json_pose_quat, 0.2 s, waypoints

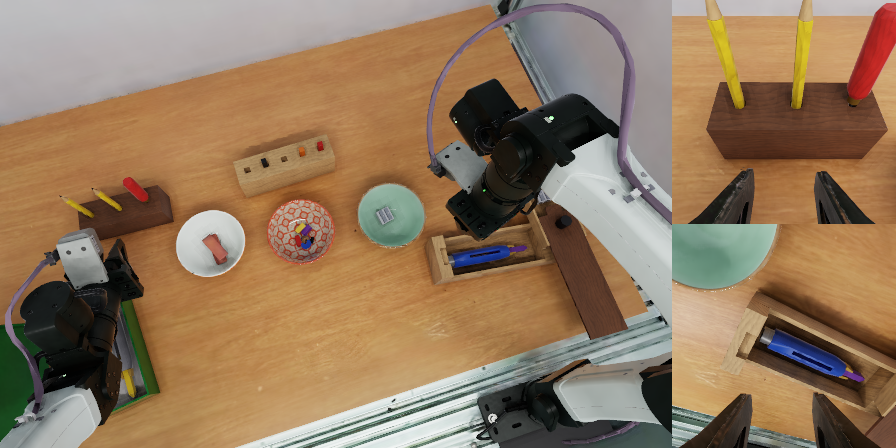R 286 -256 154, -1 0 -100, 35 -94 0, 34. L 426 293 89, 89 -5 -45, -4 -100 2, 34. Camera 153 -3 759, 29 -9 -95, -29 -96 0
{"right": {"position": [0.286, -0.256, 0.154], "rotation": [0.001, -0.984, -0.176, 0.007], "gripper": 0.034}, "left": {"position": [0.426, 0.293, 0.089], "rotation": [0.020, 0.851, -0.012, 0.524], "gripper": 0.034}}

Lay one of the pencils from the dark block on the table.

{"left": {"position": [0.445, 0.289, 0.122], "rotation": [0.014, 0.784, -0.016, 0.620], "gripper": 0.033}}
